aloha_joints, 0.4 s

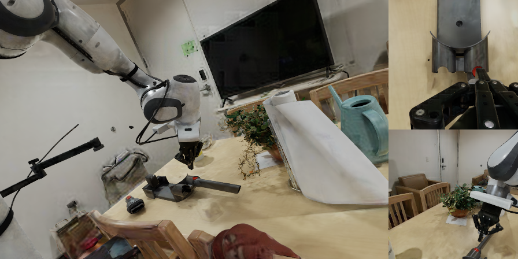R joints 13 27 5 -122 46 143 58, 524 243 120, -9 48 -87, 99 16 -1, 0. Camera 163 -553 433, 47 86 -22, 76 -52 -39
[0.221, 0.477, 0.084, -2.125, 0.806, 2.494, 1.007, 0.00]

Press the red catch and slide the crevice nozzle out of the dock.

[0.230, 0.586, 0.109, -2.071, 0.866, 2.569, 0.979, 0.00]
